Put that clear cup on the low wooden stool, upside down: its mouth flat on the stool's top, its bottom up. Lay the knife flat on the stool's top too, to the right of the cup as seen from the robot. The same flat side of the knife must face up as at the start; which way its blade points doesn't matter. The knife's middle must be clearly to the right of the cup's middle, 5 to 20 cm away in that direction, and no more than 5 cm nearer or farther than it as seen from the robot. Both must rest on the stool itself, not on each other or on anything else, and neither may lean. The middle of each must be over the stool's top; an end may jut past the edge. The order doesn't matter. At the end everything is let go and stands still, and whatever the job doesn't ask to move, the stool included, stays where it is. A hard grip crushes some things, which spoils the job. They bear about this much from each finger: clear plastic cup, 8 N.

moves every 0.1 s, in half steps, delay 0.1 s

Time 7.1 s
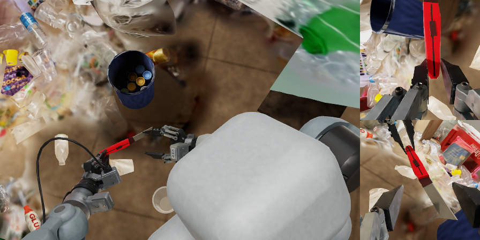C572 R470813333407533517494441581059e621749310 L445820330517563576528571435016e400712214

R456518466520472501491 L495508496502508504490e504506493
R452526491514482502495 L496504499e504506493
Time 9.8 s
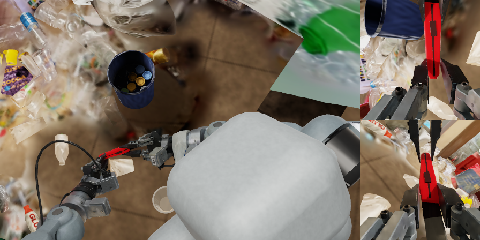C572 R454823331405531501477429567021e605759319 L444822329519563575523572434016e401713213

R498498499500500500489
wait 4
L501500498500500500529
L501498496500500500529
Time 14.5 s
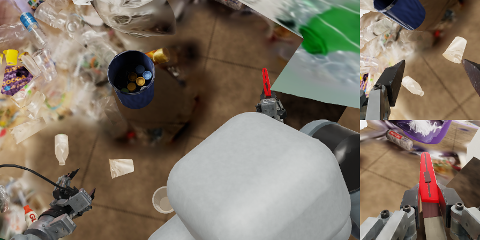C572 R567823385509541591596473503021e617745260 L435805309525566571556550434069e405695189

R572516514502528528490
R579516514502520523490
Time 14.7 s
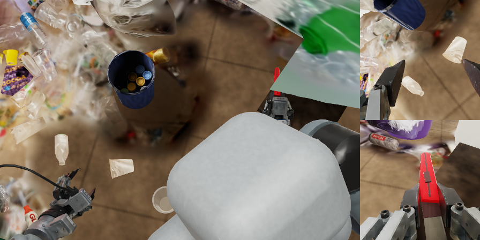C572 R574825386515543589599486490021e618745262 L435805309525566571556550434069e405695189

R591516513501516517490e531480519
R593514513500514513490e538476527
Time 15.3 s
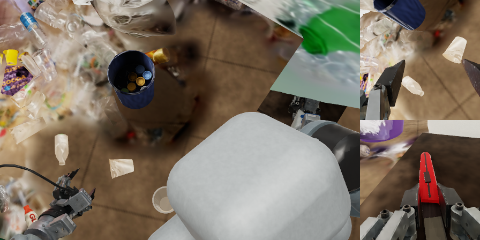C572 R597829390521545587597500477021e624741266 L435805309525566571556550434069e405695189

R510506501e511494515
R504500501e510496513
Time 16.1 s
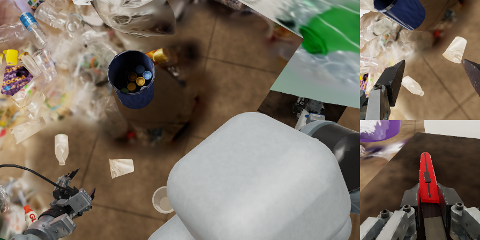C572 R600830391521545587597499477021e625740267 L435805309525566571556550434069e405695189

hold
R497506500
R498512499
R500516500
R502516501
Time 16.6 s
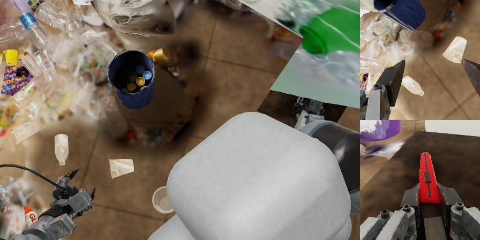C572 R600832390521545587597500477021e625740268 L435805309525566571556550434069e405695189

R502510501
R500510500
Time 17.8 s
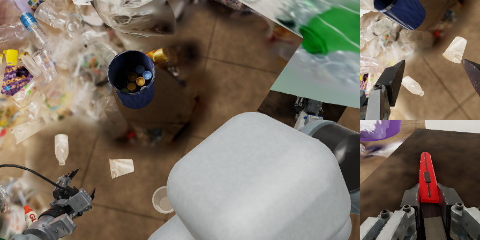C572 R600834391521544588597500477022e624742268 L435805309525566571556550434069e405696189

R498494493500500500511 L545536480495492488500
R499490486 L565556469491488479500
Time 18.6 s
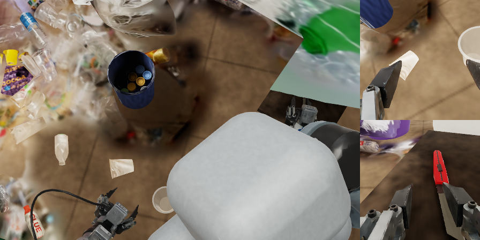C572 R590826379516544588598499482039e626735261 L464827299533565568578522441078e404710199

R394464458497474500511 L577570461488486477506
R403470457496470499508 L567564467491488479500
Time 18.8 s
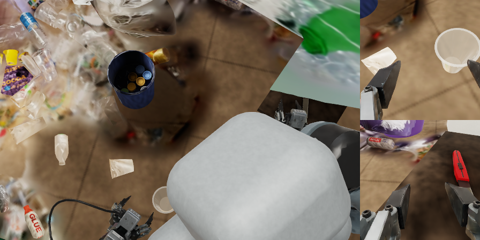C572 R579822375509545589600499491046e627733261 L473834295536565567583512445080e406717200

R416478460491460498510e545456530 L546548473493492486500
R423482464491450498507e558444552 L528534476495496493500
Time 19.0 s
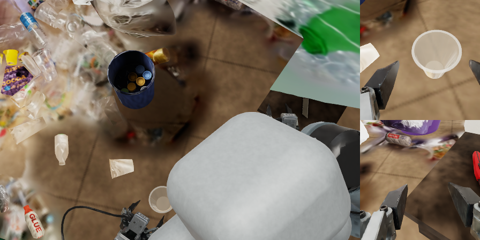C572 R569820370498547588600498503052e630730262 L480839293538564567585504448083e408722202

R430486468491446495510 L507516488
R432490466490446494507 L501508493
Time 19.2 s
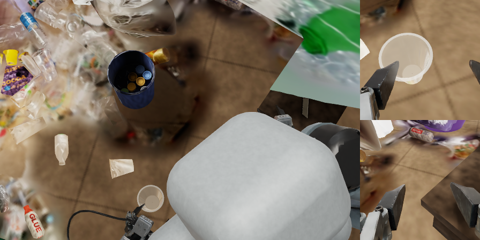C572 R561818367482550585597497522057e636724268 L482841291538564567586502449084e408724203

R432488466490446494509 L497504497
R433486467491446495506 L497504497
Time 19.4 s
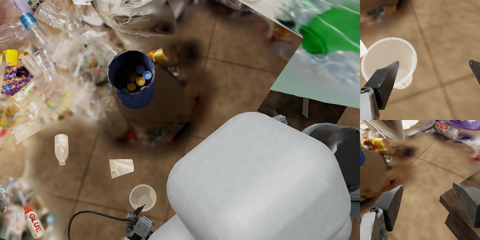C572 R553818362467554577591496542063e641718275 L482842291538564567586502449084e409725203

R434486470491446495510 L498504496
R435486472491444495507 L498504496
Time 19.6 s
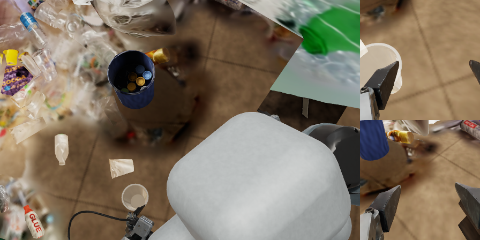C572 R546817358453557567581497559068e645713285 L482842291538564567586502449084e409725203

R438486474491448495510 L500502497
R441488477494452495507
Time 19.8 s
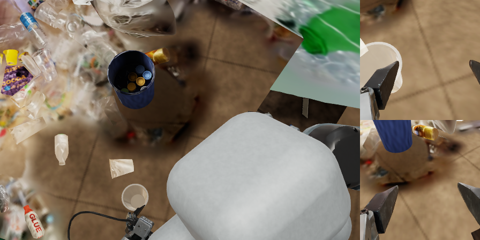C572 R539816355442561554567498574074e647709295 L482842291538564567586502449084e409725203

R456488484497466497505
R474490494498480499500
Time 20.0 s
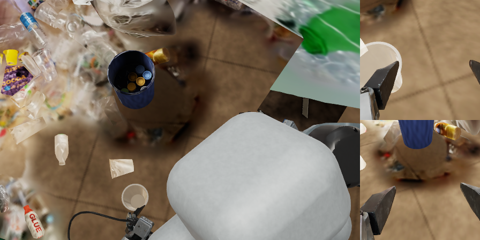C572 R534815352435563543555499584079e648706303 L482842291538564567586502449084e409725203

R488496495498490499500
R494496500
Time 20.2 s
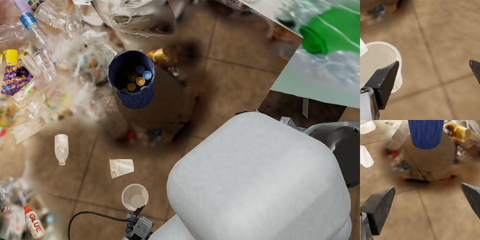C572 R532815351433563539550499587080e648705307 L482842291538564567586502449084e409725203

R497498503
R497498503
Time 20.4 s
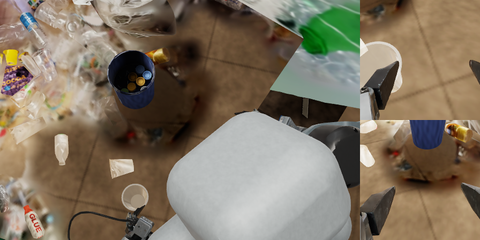C572 R532815350433564538549499587080e648705308 L482842291538564567586502449084e409725203

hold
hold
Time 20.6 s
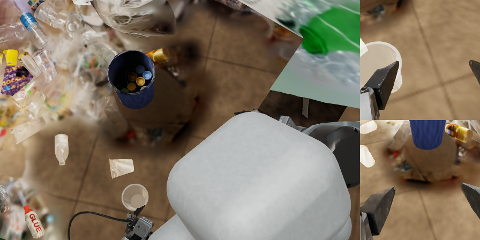C572 R532815351433564538549499587080e648705308 L482842291538564567586502449084e409725203

hold
L482498500500492500500
L462496499500486500500
L433492499500478500500
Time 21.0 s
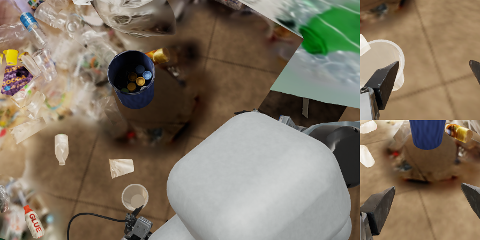C572 R532815351433564538549499587080e648705308 L479842290536564568588502452084e409724202

L414488503500470500500
L420496506500472500500
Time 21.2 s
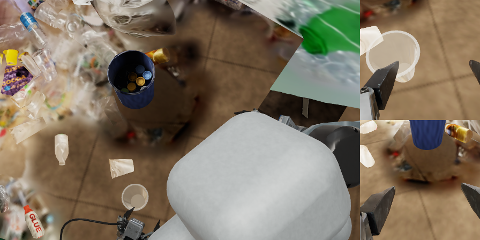C572 R532815351433564538549499587080e648705308 L472841290529564571592502460084e408722200

L436504511500476500500
L465528523500486500500
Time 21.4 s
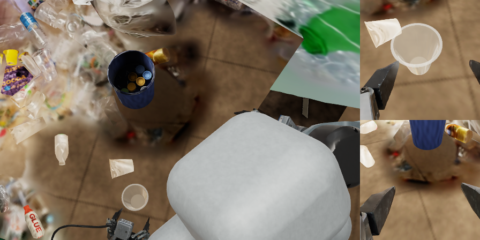C572 R532815351433563538549499587080e648705308 L464841291522565573595501470084e409721198

L493548530
L506556536e520556530
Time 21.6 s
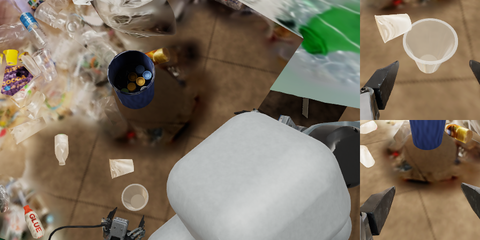C572 R532815351433563538549499587080e648705308 L462845293520565574596501473084e409723200

L503556534e523554525
L504550535502500501495
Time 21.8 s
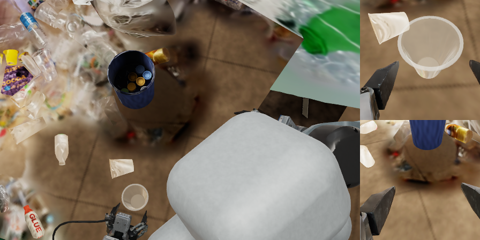C572 R532815351433563538549499587080e648705308 L463850297520564574596501473084e411729203

L506542536502500501495
L503528531500500500495
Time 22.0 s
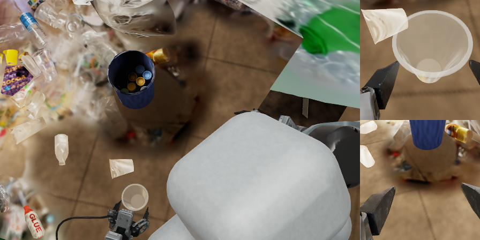C572 R532815351433563538549499587080e648705308 L464855300520564574596501473082e413733206

L501518524500500500495
L498510514499500502495
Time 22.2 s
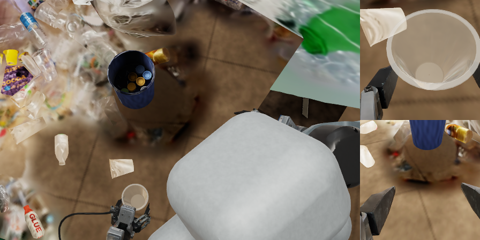C572 R532815351433563538549499587080e648705308 L465858303520564574596501473079e414736208

L498504509500500500495
L498500506500500500495
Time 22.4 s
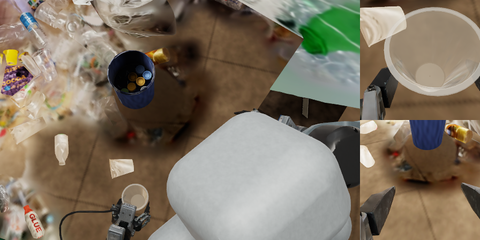C572 R532815351433563538549499587080e648705308 L465859303520565574596501473075e415737209

L499498504500500500495
L500498506500500500495
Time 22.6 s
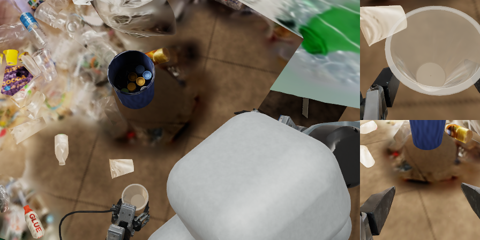C572 R532815351433563538549499587080e648705308 L465859303519565574596502473072e415737209

L500496506501500498495
L500496506503500500495
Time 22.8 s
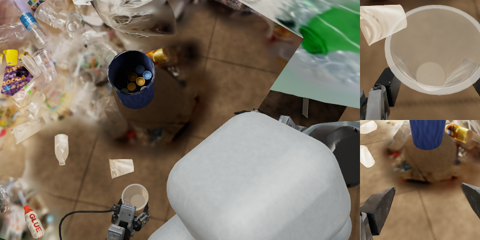C572 R532815351433563538549499587080e648705308 L465859303520565574596501473069e415737209

L499498504
hold
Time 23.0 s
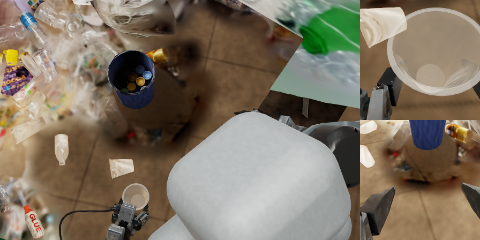C572 R532815351433563538549499587080e648705308 L465859304520564574596501473067e415737209

hold
hold
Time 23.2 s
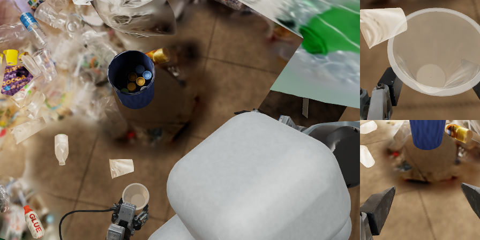C572 R532815351433563538549499587080e648705308 L465859304520564574596502473066e415737209

hold
L500484500500500500495
L500468500498500499495
L499432502502496491495
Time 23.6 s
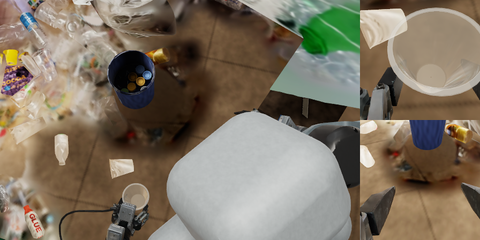C572 R532815351433563538549499587080e648705308 L465857304520564574596501473066e414736208

L502406504506494484508
L506398502507492480500
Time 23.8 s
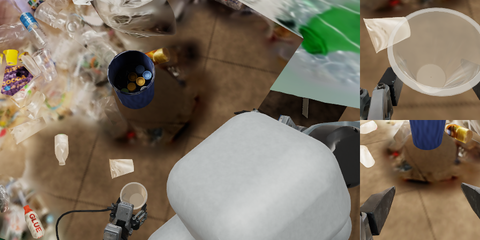C572 R532815351433563538549499587080e648705308 L464850304520563575597498475066e412732205

L508396506509492476500
L507422504507494482500e498466459
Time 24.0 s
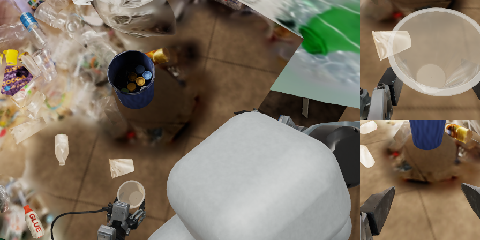C572 R532815351433563538549499587080e648705308 L464840304523560577597491478066e410726201

L505448504503496490500e502478470
L507474501502498494500
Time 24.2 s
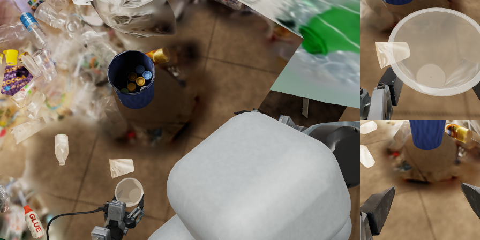C572 R532815351433563538549499587080e648705308 L464833304524557579597487480066e410723198

L503490500
hold
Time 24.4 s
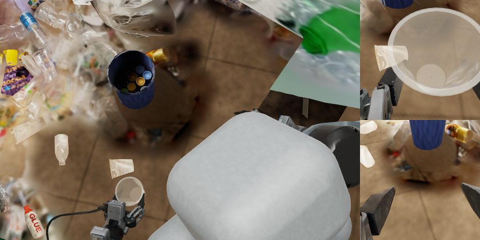C572 R532815351433563538549499587080e648705308 L465831305524556579597486481066e410722197

hold
hold
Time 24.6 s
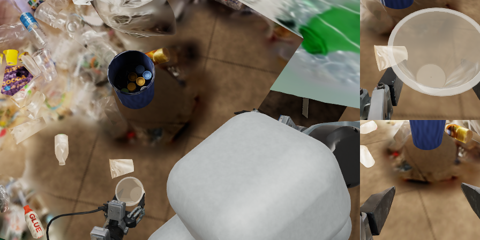C572 R532815351433563538549499587080e648705308 L465831304524556579597485480066e410722196

R494492498495504503500 L502494504501498493500
R487486494489508507500 L504490511503496487500
R471470488480514515500 L503482524511492475500
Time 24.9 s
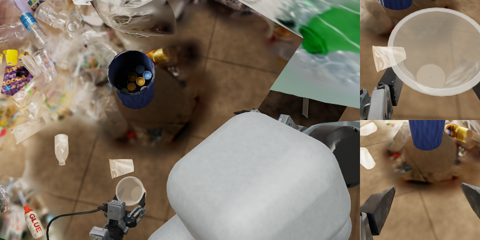C572 R531814351433563538551502586080e648705308 L465830305526554580597482481066e410722196

R459458484471520522500 L507474535515488463500
R449444480465524526500 L505472541516486459500
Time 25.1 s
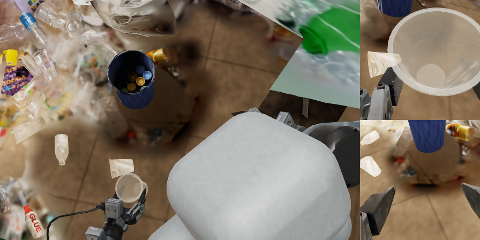C572 R528810350431563536556513582080e648705306 L466827308529547583594472484066e411724197

R446442478463526526500 L505470544519484456500
R441438477463526529500 L507470545517484454500
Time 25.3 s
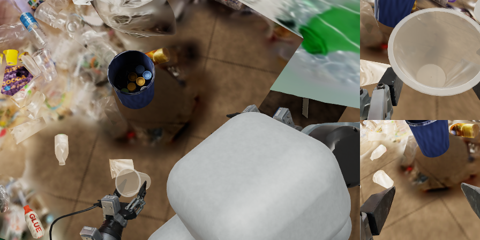C572 R523805348429561535561530573080e648706304 L467824313531536588589457486066e412727199

R441438480463526529500 L506472542517484454500e539556497
R443438481463526529500 L507468545519484453500e550562493
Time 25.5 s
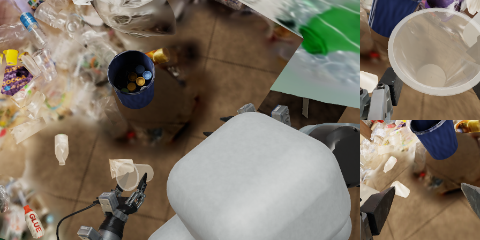C572 R517799346426559533564546561080e648707300 L468820317531525592581443488066e415732200

R443438481463526529500 L504470542517482452500
R441444480463528529500e486540442 L505470544517482454500
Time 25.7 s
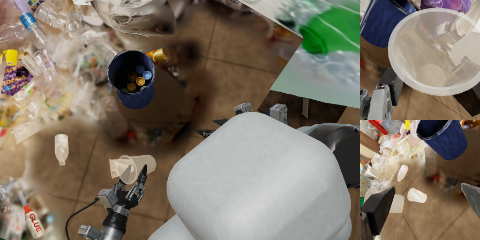C572 R512793345424556533564560547080e647710296 L469816322529513595570430488066e420739199

R443450478463528529500e480548436 L508470543517482454500
R443476478460526529500 L508468543519484453500e571564502
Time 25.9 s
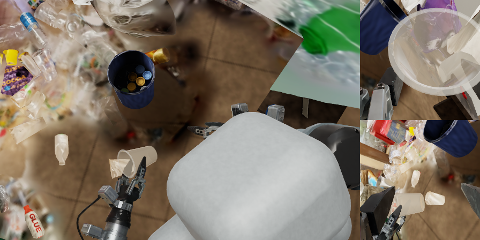C572 R506787343421552533561573531080e645714290 L469812327524501597558419487066e425745201

R444502479461526527500 L508468543519484453500e580564502
R449536480461528527500 L501472540516482456500
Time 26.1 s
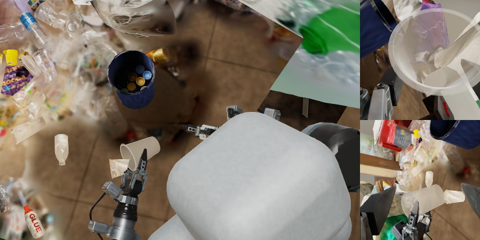C572 R501785342419548534555582514080e642720284 L471808332518491598543411484066e432751202

R450556479460528526500 L506476536515486460500
R449564486465524523500 L504484527510490472500
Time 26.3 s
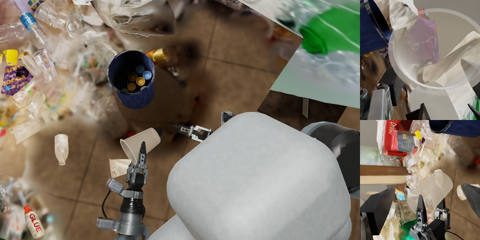C572 R495789340418545535547588497080e637728278 L471805336510482598530407480066e438756203

R445556493470520520500 L503492515506494484500
R445548506477514515500 L498498506501498493500
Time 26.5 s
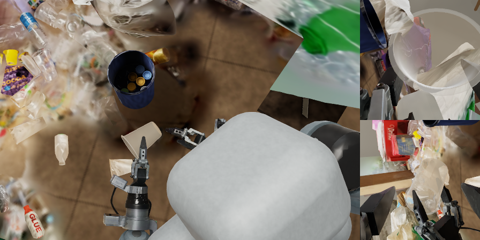C572 R490795339417542537538591482080e631735273 L472803338505478598522405478066e442759205

R443540518484510510500
R447534523489508507495 Le508504496
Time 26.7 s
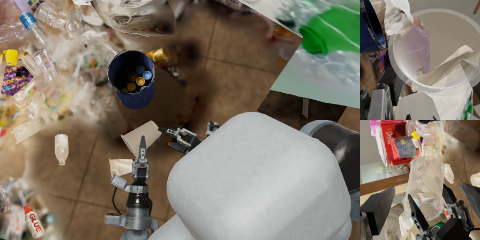C572 R485799341417541538533591474080e625742271 L472803339504478597521405478066e443760205

R448530522491506505495 Le509504495
R463522513493504505495
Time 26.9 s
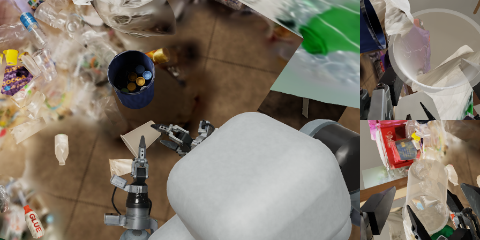C572 R480802344417540539529591470078e620747272 L471803339504478598521405478066e443760204

R475514508
R490510499e497508519
